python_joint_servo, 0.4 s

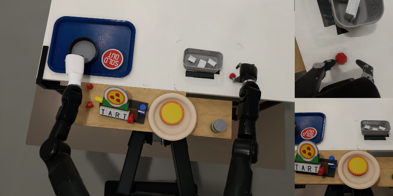R joints -58 -24 7 60 -57 9 26, 649 -321 43, 15 21 -97, 96 -25 10, 44, tips 0 95 184, 1 152 181, -8 100 123, -30 101 120, -51 110 120. L joints -45 42 -42 41 65 8 3, 627 422 60, 45 15 -88, 89 -9 44, 1, tips 11 117 181, 11 137 181, 14 106 127, 37 110 123, 59 116 121. Camera 226 54 1233, 22 2 -98, 9 -100 0
right.servo_j([-1.012, -0.425, 0.128, 1.043, -0.993, 0.160, 0.451])
right.gripper.move(0.044)
right.move_thumb(0.000, 0.095, 0.184)
right.move_index(0.001, 0.152, 0.181)
right.move_middle(-0.008, 0.100, 0.123)
right.move_ring(-0.030, 0.101, 0.120)
right.move_little(-0.051, 0.110, 0.120)
left.servo_j([-0.791, 0.731, -0.729, 0.713, 1.132, 0.148, 0.048])
left.gripper.move(0.001)
left.move_thumb(0.011, 0.117, 0.181)
left.move_index(0.011, 0.137, 0.181)
left.move_middle(0.014, 0.106, 0.127)
left.move_ring(0.037, 0.110, 0.123)
left.move_little(0.059, 0.116, 0.121)

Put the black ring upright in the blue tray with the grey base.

right.servo_j([-1.009, -0.423, 0.121, 1.039, -0.987, 0.166, 0.460])
right.gripper.move(0.050)
right.move_thumb(0.000, 0.096, 0.184)
left.servo_j([-0.777, 0.692, -0.719, 0.765, 1.154, 0.160, 0.079])
left.gripper.move(0.000)
left.move_thumb(0.011, 0.116, 0.181)
left.move_index(0.011, 0.136, 0.181)
